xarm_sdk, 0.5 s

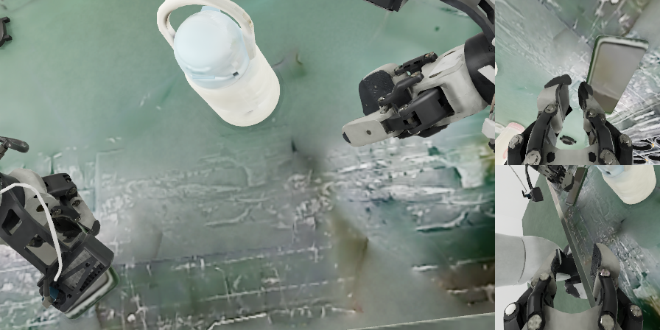R 356 -112 189, -20 87 -45, 67 -22 -71, 45. L 285 207 68, 4 -22 -97, -70 69 -19, 9. Camera 150 -201 850, 24 27 -93, 7 -96 -26
right.set_servo_cartesian([355.6, -111.6, 189.3, -122.8, -32.9, 32.1])
right.set_gripper_position(315)
left.set_servo_cartesian([285.4, 206.5, 68.1, -169.2, -7.3, -136.1])
left.set_gripper_position(66)

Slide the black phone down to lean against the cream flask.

right.set_servo_cartesian([355.5, -111.4, 189.2, -122.8, -32.9, 32.1])
right.set_gripper_position(311)
left.set_servo_cartesian([273.2, 235.6, 63.0, -175.4, -8.6, -138.7])
left.set_gripper_position(686)
